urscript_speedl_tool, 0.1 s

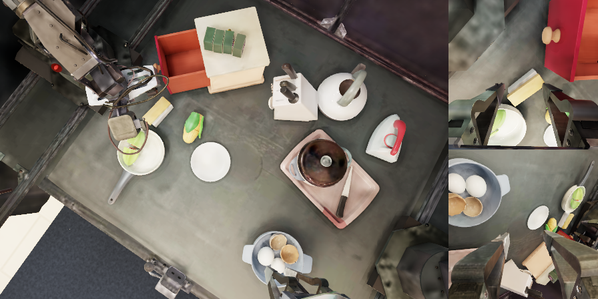R 97 540 -132, -48 82 31, -81 -55 20, 41. L -192 644 240, 15 98 9, 96 -17 22, 53. Camera 726, 0 99 17, 100 0 0

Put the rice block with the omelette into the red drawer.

speedl(in_tool([0.000, 0.000, 0.000, 0.00, 0.00, 0.00]), a=5) # right
rq_move(85) # right
speedl(in_tool([-0.018, 0.015, 0.017, 0.11, -0.01, 0.88]), a=5) # left
rq_move(39) # left
